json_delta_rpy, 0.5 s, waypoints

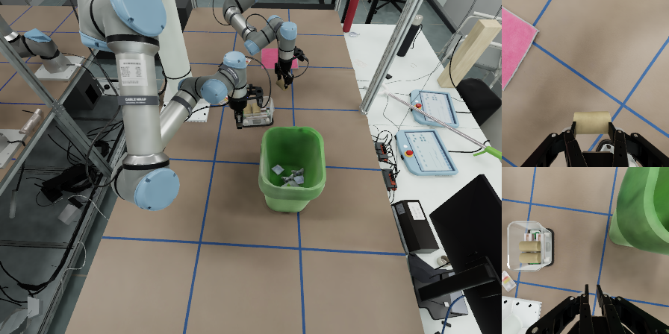R 327 -343 205, 0 0 -100, 14 -99 0, 20. L 531 77 101, 0 2 -100, 56 -83 -2, 61. Camera 425 -1125 1021, -4 57 -82, 100 5 -1

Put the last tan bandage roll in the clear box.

{"right": {"rotation": {"roll": -0.1, "pitch": 0.1, "yaw": 0.1}}, "left": {"position": {"x": -91.3, "y": -159.6, "z": 62.5}, "rotation": {"roll": -1.2, "pitch": -0.1, "yaw": -25.4}, "grip": 0.57}}
